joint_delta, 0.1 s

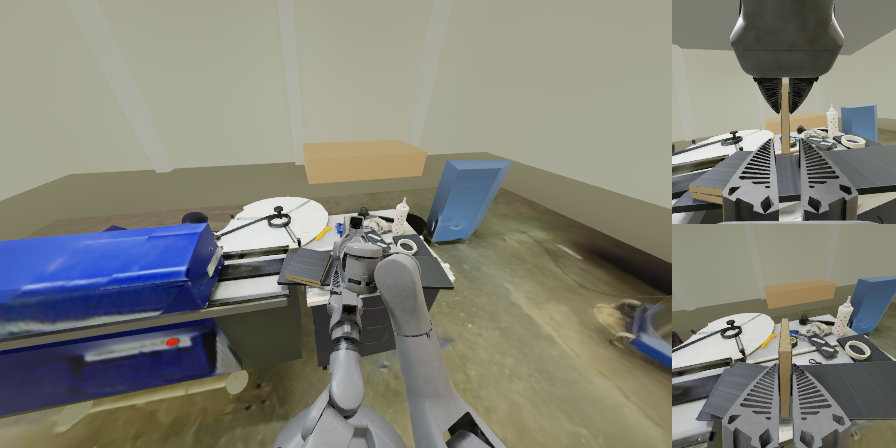R joints -47 9 -27 -130 38 -70 -60, 590 -4 232, 84 5 -55, 0 -100 -9, 21. L joints 77 -5 31 -99 22 -10 31, 522 1 169, 100 -1 1, -1 -100 -9, 44. Base. Camera 55 23 682, 82 2 -57, 3 -100 1

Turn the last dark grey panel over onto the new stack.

R500500500500500500500479 L484486497498497529491496 B500500500
